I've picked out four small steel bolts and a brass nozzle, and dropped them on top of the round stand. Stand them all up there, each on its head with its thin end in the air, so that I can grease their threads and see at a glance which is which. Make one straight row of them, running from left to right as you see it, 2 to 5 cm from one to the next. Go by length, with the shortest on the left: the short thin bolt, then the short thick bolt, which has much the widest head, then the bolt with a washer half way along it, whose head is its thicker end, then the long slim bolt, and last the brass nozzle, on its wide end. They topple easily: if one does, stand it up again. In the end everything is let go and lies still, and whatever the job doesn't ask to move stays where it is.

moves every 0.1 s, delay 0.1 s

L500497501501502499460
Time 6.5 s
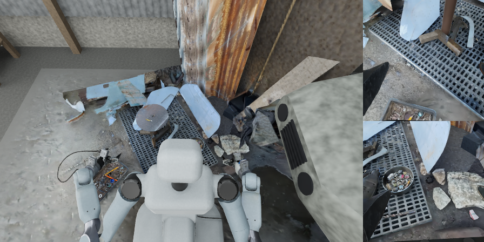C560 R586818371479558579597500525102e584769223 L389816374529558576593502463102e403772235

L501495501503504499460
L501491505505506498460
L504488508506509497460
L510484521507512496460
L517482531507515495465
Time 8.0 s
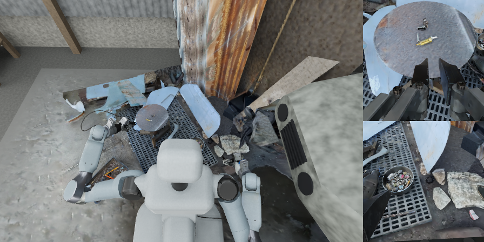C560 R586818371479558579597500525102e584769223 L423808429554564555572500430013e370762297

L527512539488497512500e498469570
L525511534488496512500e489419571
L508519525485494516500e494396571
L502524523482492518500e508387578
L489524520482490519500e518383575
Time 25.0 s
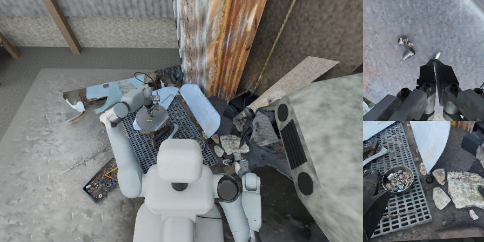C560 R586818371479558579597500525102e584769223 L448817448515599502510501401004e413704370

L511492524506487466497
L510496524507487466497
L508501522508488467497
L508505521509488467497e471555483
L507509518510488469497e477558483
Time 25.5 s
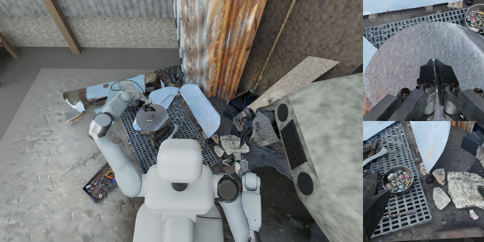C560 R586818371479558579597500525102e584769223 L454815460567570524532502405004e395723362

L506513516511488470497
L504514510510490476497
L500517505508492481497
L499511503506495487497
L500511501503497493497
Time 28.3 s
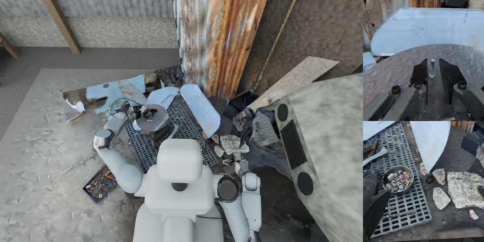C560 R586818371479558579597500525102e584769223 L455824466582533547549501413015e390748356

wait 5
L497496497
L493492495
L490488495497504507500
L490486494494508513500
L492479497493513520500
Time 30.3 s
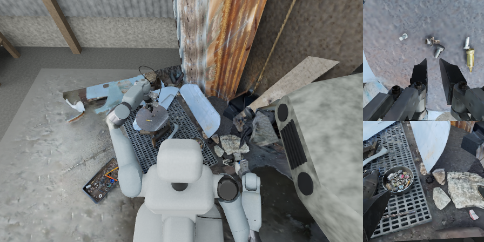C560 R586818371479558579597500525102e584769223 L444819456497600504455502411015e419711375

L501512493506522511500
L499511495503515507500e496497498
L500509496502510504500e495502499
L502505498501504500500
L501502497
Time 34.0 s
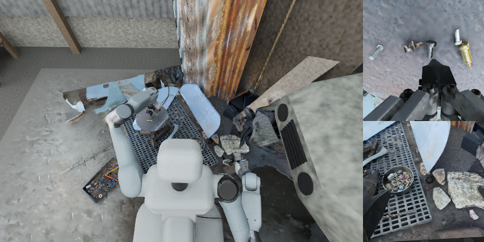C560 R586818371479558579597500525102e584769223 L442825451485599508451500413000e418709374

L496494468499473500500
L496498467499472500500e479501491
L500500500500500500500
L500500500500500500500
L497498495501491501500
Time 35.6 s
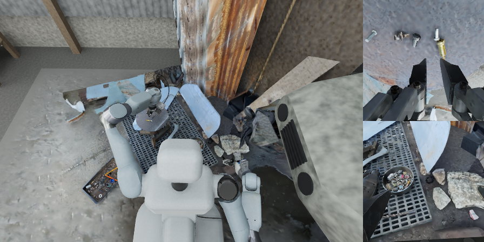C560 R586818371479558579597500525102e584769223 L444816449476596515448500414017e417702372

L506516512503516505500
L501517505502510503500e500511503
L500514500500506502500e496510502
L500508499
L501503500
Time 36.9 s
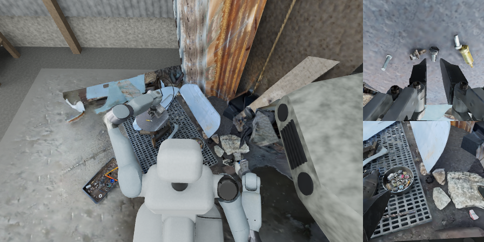C560 R586818371479558579597500525102e584769223 L446825452485598513433500426017e417708374

L497508504495498494500
L496510505
L498510501
L500508500
L500506500
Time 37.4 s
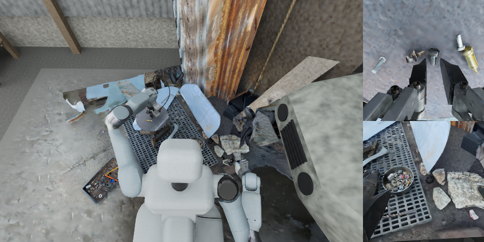C560 R586818371479558579597500525102e584769223 L444829453490599509435500424017e417713375

L500505500
L500504501
L500503500
L500503500500501501483
L500503499500501500483
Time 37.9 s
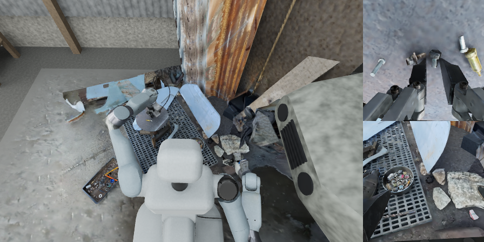C560 R586818371479558579597500525102e584769223 L444830453490599509434500425010e417714375

L501503499500500500491e498504500
L501502499500500500495
L501502498499500500495
L500502498499500500495
L500502498
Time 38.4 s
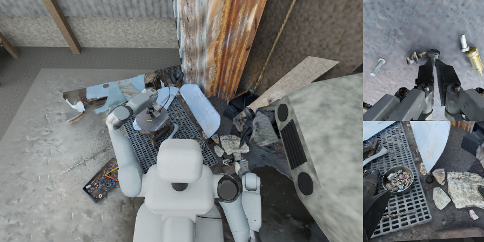C560 R586818371479558579597500525102e584769223 L444830454490599509434500425006e417714375

L500502498
L500502498
L500502498
L500497498500499500495
L500492497500498500495
L499486493499492500495
L497480493500485500495
L495482487501479500495
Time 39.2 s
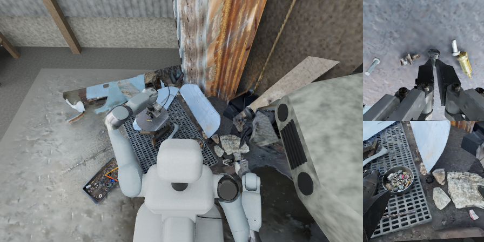C560 R586818371479558579597500525102e584769223 L444827450489599506444499417006e414713374

L494486480501475500495
L494493473500473500495
L494496472500472500495
L495503475500475500495e482506491
L496507480500477500495e484509493
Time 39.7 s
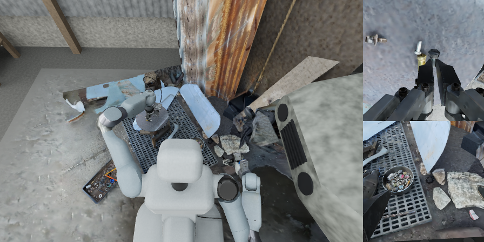C560 R586818371479558579597500525102e584769223 L440825438486599501491499400006e408710370

L499511486500482499495
L500512493500487500495
L500509498500493500495
L500506501
L500501503e503496501
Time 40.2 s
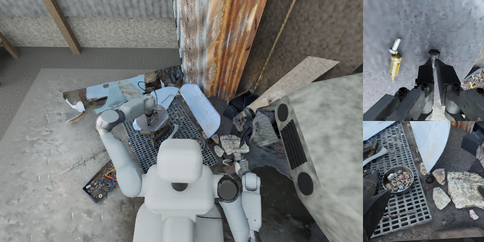C560 R586818371479558579597500525102e584769223 L440830433486599497511499401006e405714369

Le503495501
L499501502501500500514
L500501502501500500512
L500501501500500500509
L499502501500500501505e507492502
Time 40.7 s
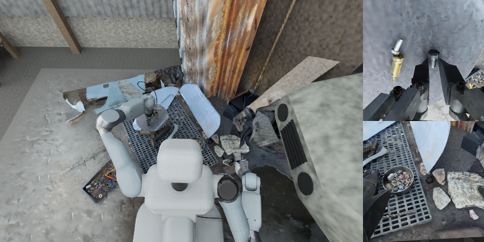C560 R586818371479558579597500525102e584769223 L440830433487599497512499401014e405713369

L499501501501500495500e496492496
L498499502502501489500
L500500500500500500500
L500500500500500500500
L511500500500504499500
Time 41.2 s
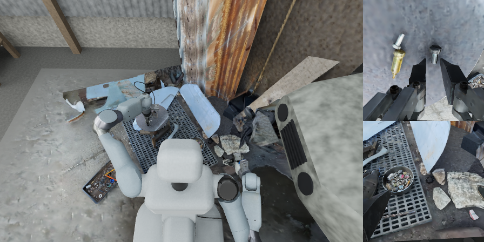C560 R586818371479558579597500525102e584769223 L440830433494600498512498401017e403712367

L506504501
L502504501
L501504500
L501503500
L501503500
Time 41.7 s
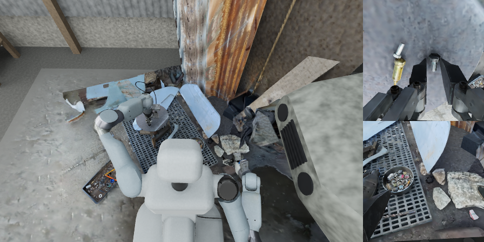C560 R586818371479558579597500525102e584769223 L441830434493600498511499401017e403712368

L502502500501500494500
L502501500501500489500
L500500500500500500500
L500500500500500500500
L507505500
L500510500
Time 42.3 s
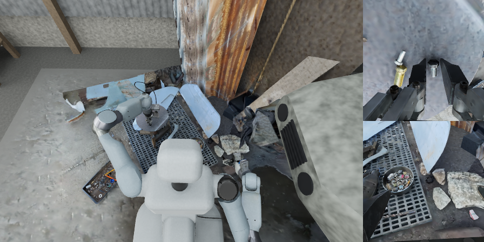C560 R586818371479558579597500525102e584769223 L443830434500600499510499400017e402713367

L500509500
L499507499
L499507498
L498506498
L498501498
L497498498
L495495497500500499500
L493493497
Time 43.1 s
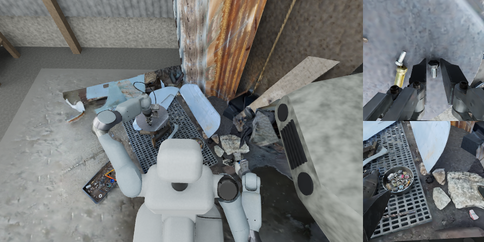C560 R586818371479558579597500525102e584769223 L443830433501600499510499400018e399714365

L493493500501499491500e484496487
L495493502502499484500e474502481
L488495502504497477500
L492496502505497470500
L490499501505496468500
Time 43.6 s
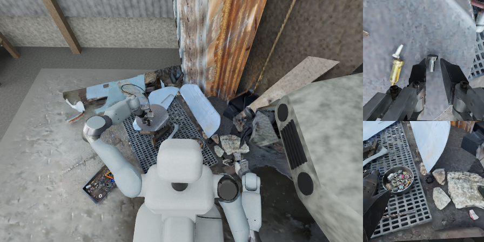C560 R586818371479558579597500525102e584769223 L441828433535594503511500401018e388719356

L491501502505496467500
L492503502504496470500e483542480
L489505503504496474500e491541487
L493503504503497481500
L491505503502497488500
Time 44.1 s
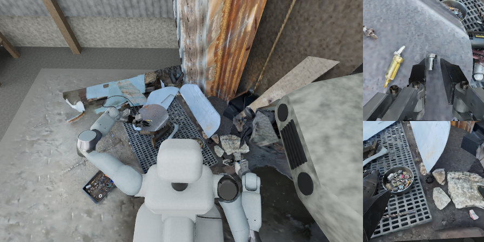C560 R586818371479558579597500525102e584769223 L440829432576564512515500401018e379734346

L496500504502499494500
L497501502
L500497503
L499498502
L499498501
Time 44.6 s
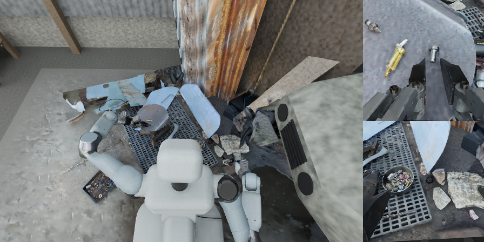C560 R586818371479558579597500525102e584769223 L439829433580559514516501401018e380739346

L499498501
L499498501
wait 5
L503501501500505500500
L507502501500511500500
L508503503500507500500
L502504504
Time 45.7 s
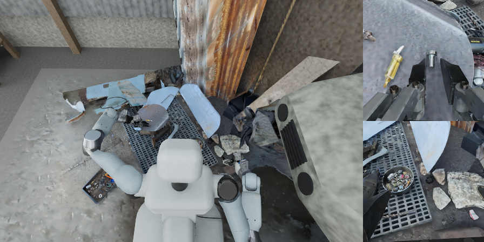C560 R586818371479558579597500525102e584769223 L441829433581559506506501400018e382740350

L499504500
L501503499
L502503499500500500482
L502503499500501500482
L502502498500501500491
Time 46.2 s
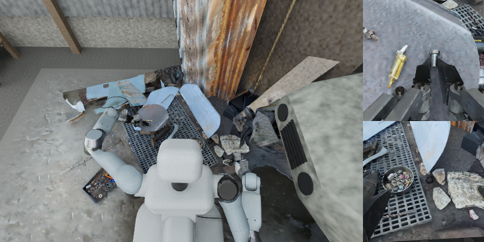C560 R586818371479558579597500525102e584769223 L441829434580559506507502400006e383740351

L501502499499500500495
L501502499499500500495
L501502499500500500495
L501502499
L501502498
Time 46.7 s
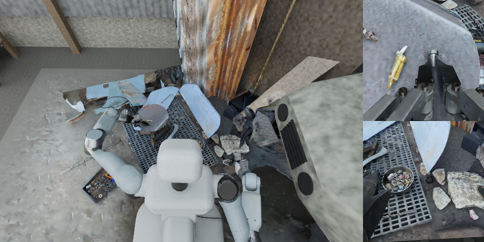C560 R586818371479558579597500525102e584769223 L441829434580559507507502400006e384741351

L500502498
L500502498
L499502498
L498497499499502501495
L497492499499503502495
L497487504500508509495
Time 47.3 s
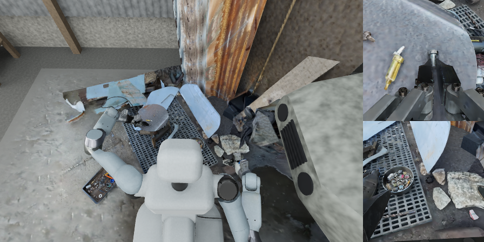C560 R586818371479558579597500525102e584769223 L441829432580560503504500400006e386739353

L497484508501513515495
L500479515504519520495
L498478516506523523495
L500478520509526524495
L499480521511528524495
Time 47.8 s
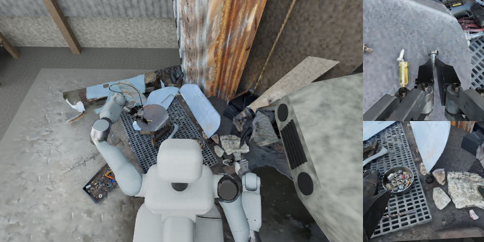C560 R586818371479558579597500525102e584769223 L438824436548586483467500406006e395728363

L500483521513528523495
L501485521515529521495
L503488519516530519495
L504489518517531517495
L504491517518531514495
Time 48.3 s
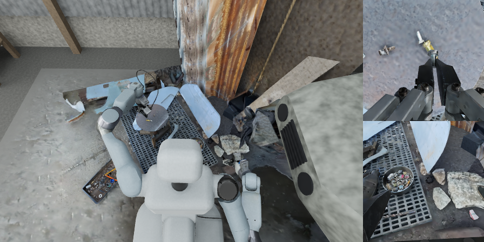C560 R586818371479558579597500525102e584769223 L436819447502600497423500436006e405714369

L505493517519532511495
L504496515520532508495
L504498514520532506495
L505500513519533503495e466506477
L505501513518533500495e465513475
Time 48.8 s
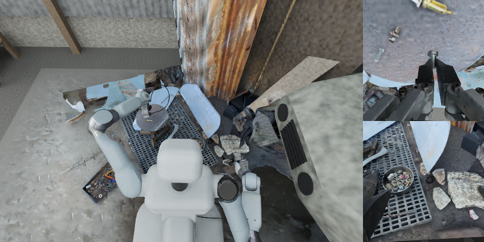C560 R586818371479558579597500525102e584769223 L435817458496593538400498493006e397709362

L504505511517533497495
L503507511516534496495
L499511509514532494495
L496511510512530493495
L492511509509524494495
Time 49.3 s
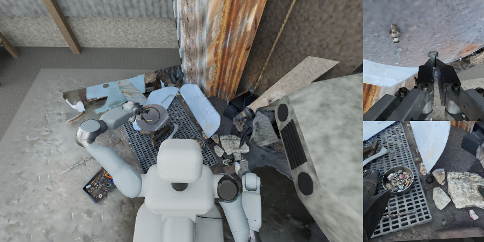C560 R586818371479558579597500525102e584769223 L439821464535577554416500554006e385716353

L490510508507519495495e500519503
L491507507505513497495e501516504
L493504507503507498495
L498498506502503499495
L499496505
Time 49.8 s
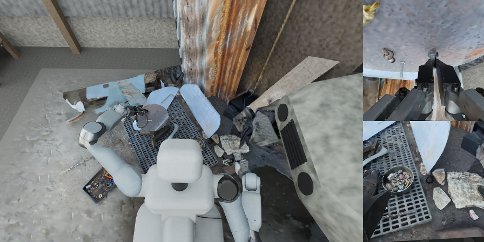C560 R586818371479558579597500525102e584769223 L437826465550571550430499572006e385722353

L500495504
L500495504
L500495504
L500495504
L500496503
L500497502
L500498502
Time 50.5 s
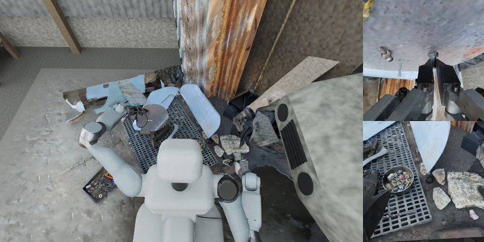C560 R586818371479558579597500525102e584769223 L436825466550570550430499571006e385722354

hold
hold
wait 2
L500502498499500501495
L498504497498501502495
L498505497498501502495
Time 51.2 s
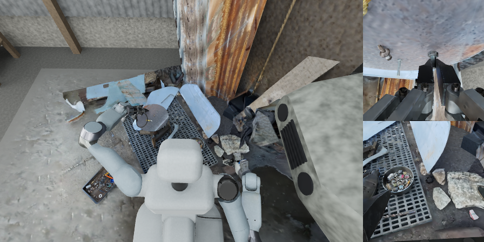C560 R586818371479558579597500525102e584769223 L436825466550571549430499572006e385722354

L498506498
L498505499
L498505499
L498504499499500501514
L499503499499500501514
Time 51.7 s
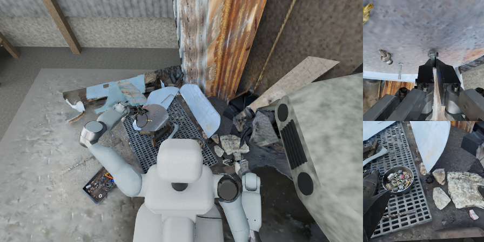C560 R586818371479558579597500525102e584769223 L436826466549572548430499572008e386722354

L499502499499500501511
L499502499
hold
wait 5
L497496497
L495493495
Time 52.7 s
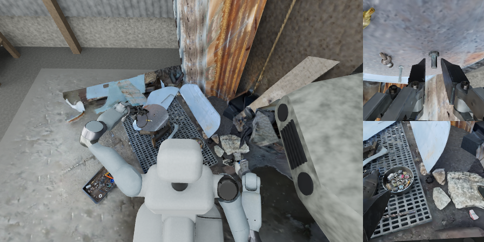C560 R586818371479558579597500525102e584769223 L436827465549573548431499572019e386721354

L493486490499505500500
L492482485498510502500
L491478484497517504500
L493478481496523506500
L494485481496528509505
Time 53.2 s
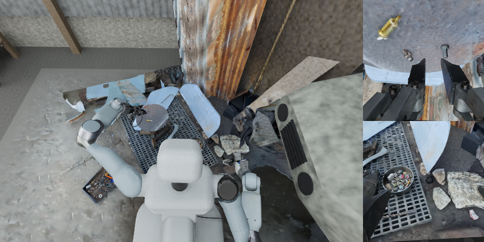C560 R586818371479558579597500525102e584769223 L433819456555578530451501587019e387717355

L497490480496532510505
L497500482498531510500
L498508485499530510500e524507521
L499515486499524509500
L504515493500519506500
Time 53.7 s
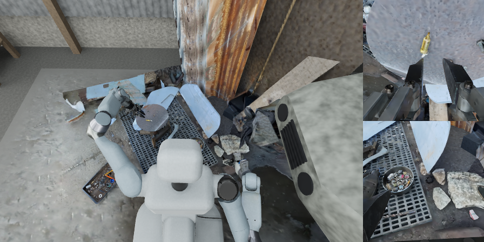C560 R586818371479558579597500525102e584769223 L433819446547588497505500600023e398716364

L503513496500513504500
L503511498500507503500
L500506498499503501500
L500503498
hold
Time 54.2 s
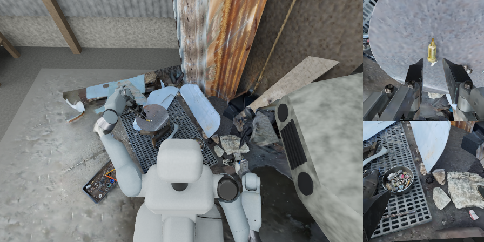C560 R586818371479558579597500525102e584769223 L434823445542590491519501598023e403718368

hold
hold
L503507499501500500500
L505513498502500501500
L505514495
L504512495
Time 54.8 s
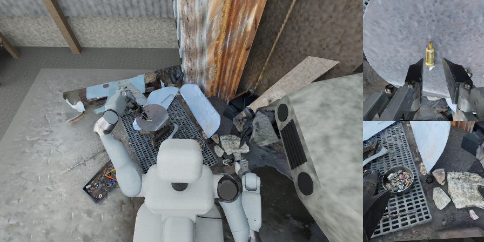C560 R586818371479558579597500525102e584769223 L436826445541591493519499598023e403719368

L503510497
L503509497
L503507498
L502506498
L501504499
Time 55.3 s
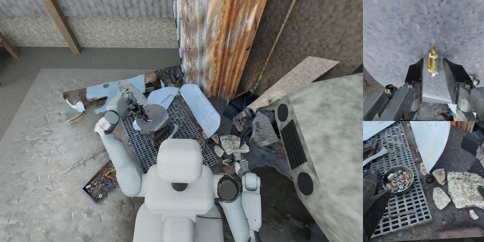C560 R586818371479558579597500525102e584769223 L437830444541591493518500598023e403720369

L500503499
L500503499500501500477
L500504499500500500476
L500503499500500500486
L500503499500500500491
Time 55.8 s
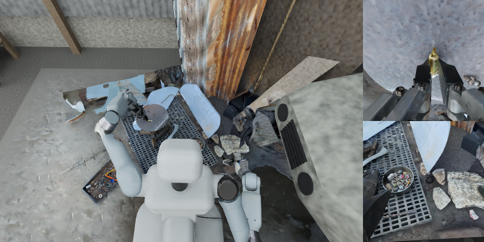C560 R586818371479558579597500525102e584769223 L437830444542591493519499598010e403720369

L500503499500500500491
L500503499500500500491
L500503499
L500503499
L500503498
L500503498
L500498499499498500505
L500493499499496500500
L501489500500487499500
L501487502501479499500
L504487500501472499500
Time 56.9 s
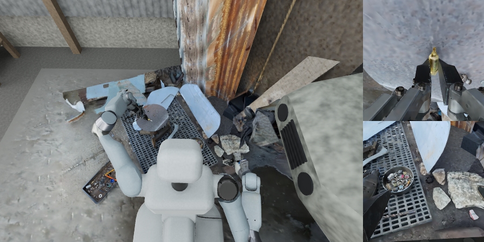C560 R586818371479558579597500525102e584769223 L436827446542591501499499600010e398717364

L508487500501466498500
L511487498501463498500
L513487499500462499500
L517487499499463500500
L517488501499462501500e489507490
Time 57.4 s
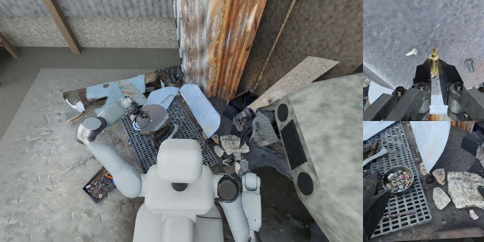C560 R586818371479558579597500525102e584769223 L438822449529590531432497574010e387711354

L517490501499462501500
L517493501497462501500
L516494502495459502500e524497523
L517494504494458502500e536492532
L514494505492456501500e541495534
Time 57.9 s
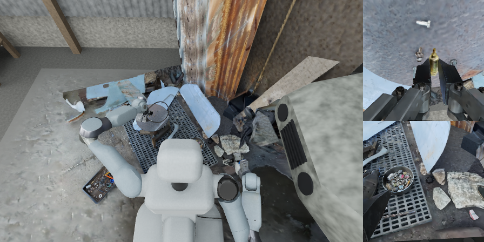C560 R586818371479558579597500525102e584769223 L445819451503593537401498513010e392714359

L511494509492455500500e543502533
L511495512492458498500
L510497512491460496500
L507497514492461494500
L508497514493461492500
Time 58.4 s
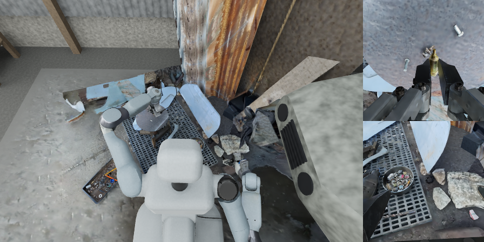C560 R586818371479558579597500525102e584769223 L451817454487598514420498440010e411716372

L507498513493460490500
L508499513493460488500
L507501513495461485500
L506501513496462483500
L505502510498463482500
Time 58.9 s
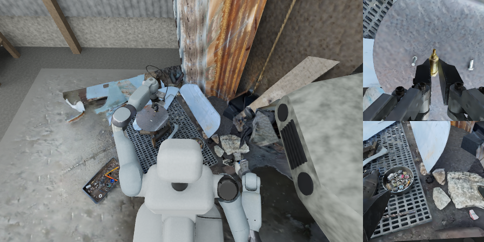C560 R586818371479558579597500525102e584769223 L457817458508600498479500402010e417725375

L505503510500463481500
L506504507503464479500
L510504505505466479500
L511505501508468479500
L514505500511468479500
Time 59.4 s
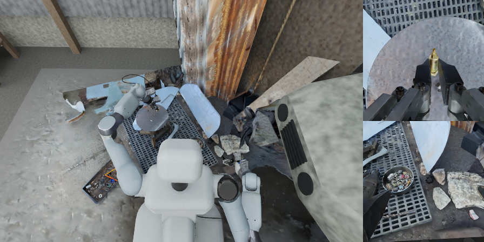C560 R586818371479558579597500525102e584769223 L459819465538589524547504412010e399738364

L513506496514469480500
L513507496517470481500
L513507495519472483500
L510509494520472484500e489540461
L509510491517478488500e498531474
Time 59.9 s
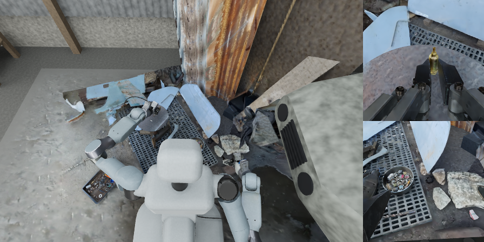C560 R586818371479558579597500525102e584769223 L462821468535559573589504454010e384760343

L507510491514484493500
L506506496510489496500
L506505496506493497500
L502501499503496498500
L502500499
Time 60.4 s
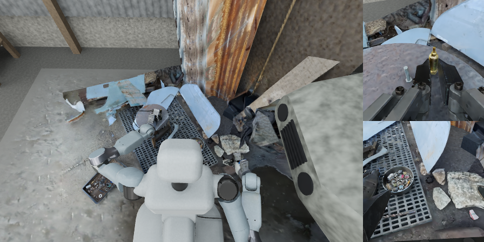C560 R586818371479558579597500525102e584769223 L463825466523543587596504473010e385770336

L501497501
L501497500
L501498500
L501498500
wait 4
L500500501501500500490
